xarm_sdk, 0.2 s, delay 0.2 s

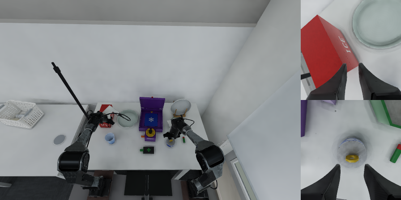R 282 -175 93, 0 0 -100, 24 -97 0, 36. L 401 300 158, 53 3 -85, -46 -83 -31, 18. Camera -96 -5 934, 66 -1 -75, 1 -100 2
right.set_servo_cartesian([281.5, -175.2, 92.7, -179.9, -0.1, 14.1])
right.set_gripper_position(346)
left.set_servo_cartesian([401.3, 300.0, 158.1, -159.6, -25.3, -37.9])
left.set_gripper_position(169)

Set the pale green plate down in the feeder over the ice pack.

right.set_servo_cartesian([281.6, -175.4, 92.7, -179.9, -0.1, 14.2])
right.set_gripper_position(357)
left.set_servo_cartesian([405.5, 242.2, 111.7, -153.1, -10.4, -74.3])
left.set_gripper_position(171)
